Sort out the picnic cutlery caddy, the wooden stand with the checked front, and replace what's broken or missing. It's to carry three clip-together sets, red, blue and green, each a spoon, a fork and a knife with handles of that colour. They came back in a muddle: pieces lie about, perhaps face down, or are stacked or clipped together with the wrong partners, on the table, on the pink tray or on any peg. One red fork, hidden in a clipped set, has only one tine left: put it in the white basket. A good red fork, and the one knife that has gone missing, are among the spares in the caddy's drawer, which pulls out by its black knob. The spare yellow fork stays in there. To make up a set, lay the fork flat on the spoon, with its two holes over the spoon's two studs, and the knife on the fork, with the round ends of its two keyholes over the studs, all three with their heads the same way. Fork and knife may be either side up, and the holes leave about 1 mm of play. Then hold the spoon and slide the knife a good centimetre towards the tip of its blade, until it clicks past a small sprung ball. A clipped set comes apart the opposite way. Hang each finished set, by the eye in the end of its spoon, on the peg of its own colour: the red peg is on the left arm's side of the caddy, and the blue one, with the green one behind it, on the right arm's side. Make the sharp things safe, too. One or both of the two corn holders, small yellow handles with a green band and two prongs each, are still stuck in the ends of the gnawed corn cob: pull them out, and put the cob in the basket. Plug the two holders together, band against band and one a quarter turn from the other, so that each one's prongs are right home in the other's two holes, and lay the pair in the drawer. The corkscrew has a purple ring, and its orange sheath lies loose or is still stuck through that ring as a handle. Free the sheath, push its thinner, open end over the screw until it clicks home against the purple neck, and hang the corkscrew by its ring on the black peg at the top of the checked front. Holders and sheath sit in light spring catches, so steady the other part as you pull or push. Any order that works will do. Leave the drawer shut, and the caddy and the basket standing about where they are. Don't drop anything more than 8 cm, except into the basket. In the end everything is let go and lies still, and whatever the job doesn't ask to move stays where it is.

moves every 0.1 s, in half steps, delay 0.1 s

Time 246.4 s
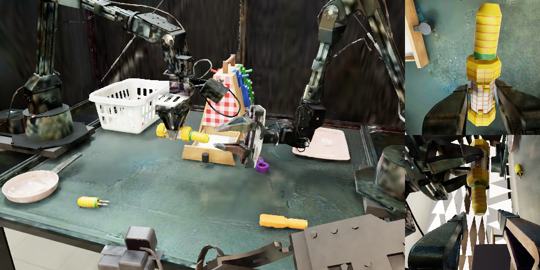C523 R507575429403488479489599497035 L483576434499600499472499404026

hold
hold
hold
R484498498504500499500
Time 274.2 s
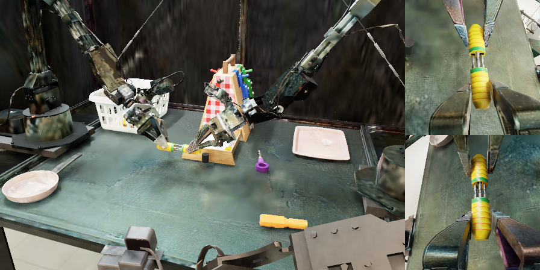C523 R492586430412548496525552582019 L478584436566549443469449420019

R483500502
R483500504
R483500504
R482500506
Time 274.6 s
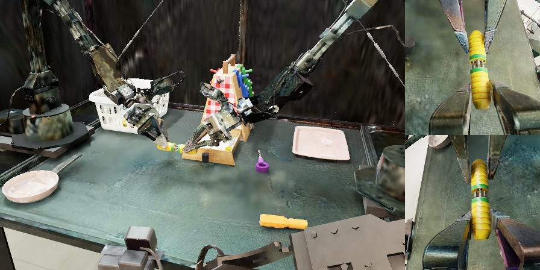C523 R489586431412548496525552582019 L478584436566549443469449420019

R482498506
R482498506
R489500503
R496500501
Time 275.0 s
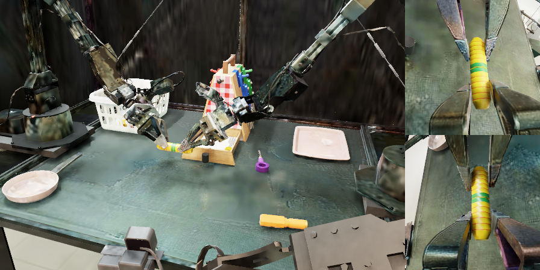C523 R487586431412548496525552582019 L478584436566550443469449420019

R496498501
R495496503
R496498501
R496498501
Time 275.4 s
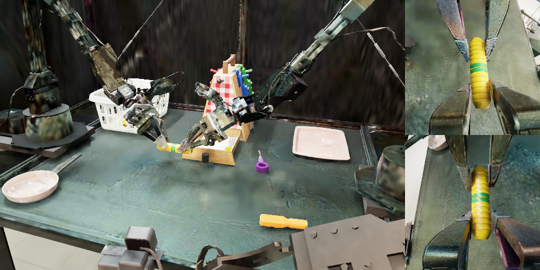C523 R487586431412548496524552582019 L478584436565550443469449420019

R495498503
R496498501
R497498503
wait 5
R498498501500502502519
R498498501500502502519
R500498502500500502515
hold
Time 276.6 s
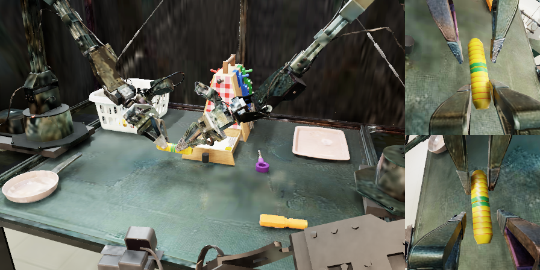C523 R486586432412547497525552581035 L477584436566550443469449420019

R502504499
hold
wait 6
R529488499
R554472499 L498500500
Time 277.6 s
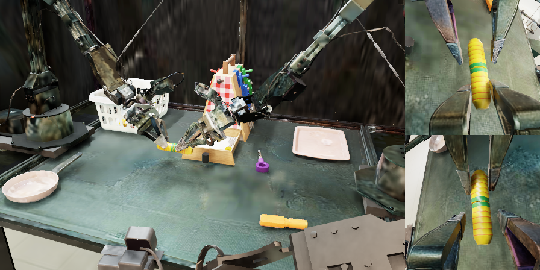C523 R486586432412547496524552582036 L478584435566549443469449420019

R567458503
R574464494
R577478480
R577488474
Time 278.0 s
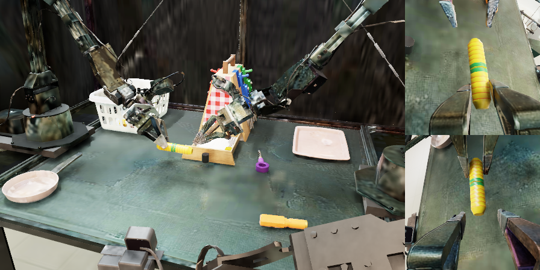C523 R498581431412548496524552582036 L478584435566549443469449420019

R577492472 L509500513504490507490
R579494473 L519502523509482515490
R579498473 L524500527510480517490
R579500473 L525498525512480517490
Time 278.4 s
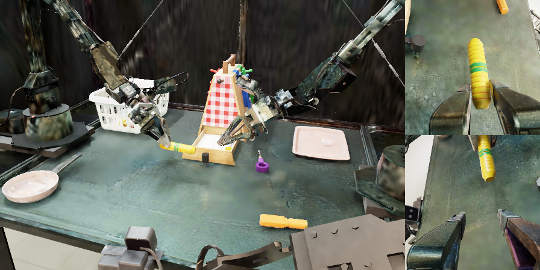C523 R513580426412547496524552582036 L480585439566556451480450416019

R579502473 L525498525513478516490
R577502472 L525498525513478514490
R550504482 L530498530515472516490
R523504489 L532498535518466519490
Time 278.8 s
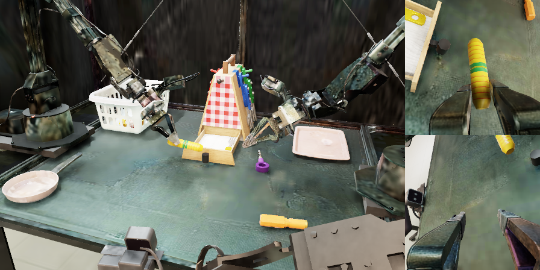C523 R524579423412546496524552582036 L484585443567565463494455411019

R509508496 L534500537520464519490
R505506497 L534506537522462518490
R505508497 L534506537525464515490
R505508497 L532506537523464514490
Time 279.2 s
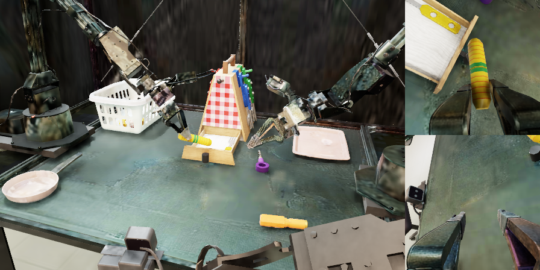C523 R526579422411546496523552582036 L490584450564575486520466408019

R502506499 L530504535522462512490
L530504535522460510490
L530502535525460508490
L529502534525460506490
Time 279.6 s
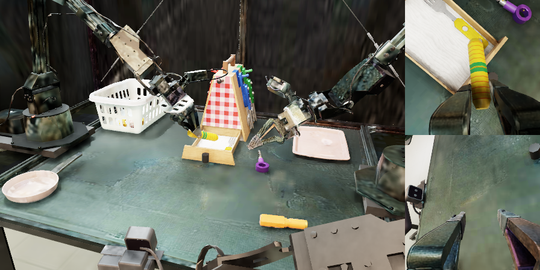C523 R526580422412547496524552582036 L496585456559580511544479413019

L527500534524458504490
L527500534524458502490
L527498534523460498490
L527498534524460496490
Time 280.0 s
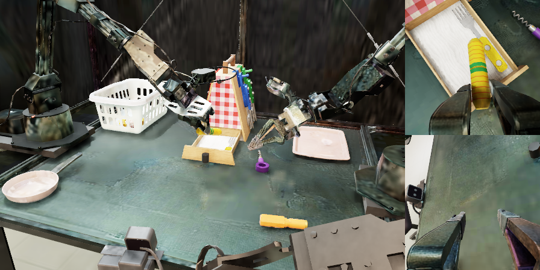C523 R526580422412547496524552582036 L501585462551579535566491425019

L525498531524460496490
L526496529526458494490
L524494529525458492490
L524494529525460490490
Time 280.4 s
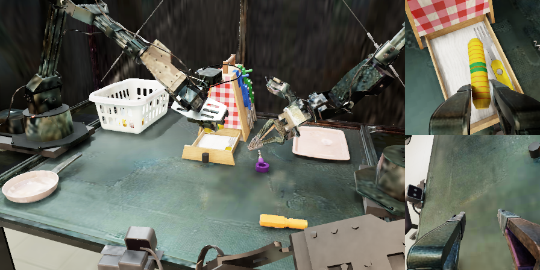C523 R526580422412547496524552582036 L506586467540572557583498444019

L523492531524460487490
L521490530522462487490
L513492522517472490490
L508500517510486494490
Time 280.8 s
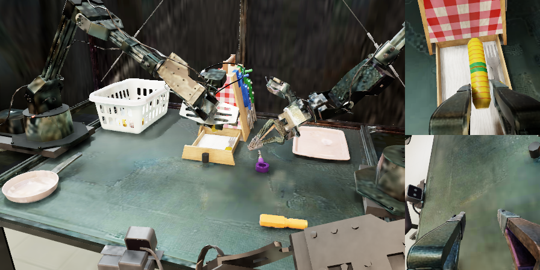C523 R526580422412547496524552582036 L510586471529561574594499465019

L503506511505494497490
L501510511505496497490
L502510509505496497490
L502510507
